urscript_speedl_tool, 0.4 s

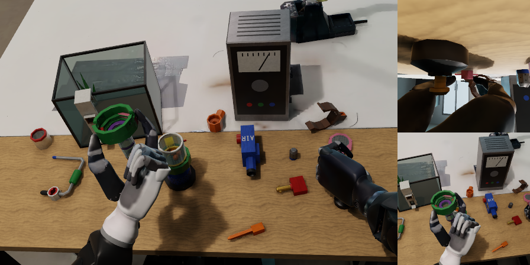R 180 693 475, 26 58 77, -95 1 31, 27, tips -19 76 180, -21 128 189, -26 87 129, -44 91 126, -64 96 121. L -187 442 392, -37 -77 52, 85 -5 53, 61, tips 9 84 159, 9 170 163, 19 114 109, 37 109 105, 54 114 103. Camera 710, -11 76 64, 99 14 0

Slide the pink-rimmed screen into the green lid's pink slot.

speedl(in_tool([0.006, 0.001, 0.024, 0.00, 0.00, 0.00]), a=5) # right
rq_move(157) # right
set_thumb([0.000, 0.000, 0.000]) # right
set_index([0.000, 0.000, 0.000]) # right
set_middle([0.000, 0.000, 0.000]) # right
set_ring([0.000, 0.000, 0.000]) # right
set_little([0.000, 0.000, 0.000]) # right
speedl(in_tool([0.000, 0.000, 0.000, 0.00, 0.00, 0.00]), a=5) # left
rq_move(201) # left
set_thumb([0.000, 0.000, 0.000]) # left
set_index([0.000, 0.000, 0.000]) # left
set_middle([0.000, 0.000, 0.000]) # left
set_ring([0.000, 0.000, 0.000]) # left
set_little([0.000, 0.000, 0.000]) # left
